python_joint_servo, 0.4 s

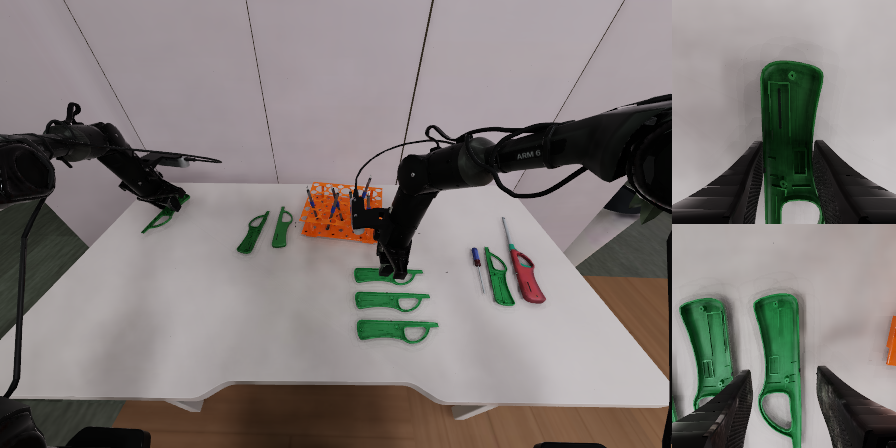R joints 27 118 -77 7 48 -64, 339 -95 55, -1 13 -99, 100 -1 -1, 44. L joints 20 142 -118 -9 56 34, 520 460 44, 24 -4 -97, -16 -99 0, 31. Camera 22 2 479, 71 1 -70, 2 -100 1
right.servo_j([0.463, 2.063, -1.339, 0.128, 0.838, -1.121])
right.gripper.move(0.044)
left.servo_j([0.340, 2.480, -2.054, -0.156, 0.985, 0.588])
left.gripper.move(0.031)

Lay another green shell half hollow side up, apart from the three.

right.gripper.move(0.045)
left.servo_j([0.340, 2.469, -2.061, -0.151, 0.997, 0.580])
left.gripper.move(0.022)
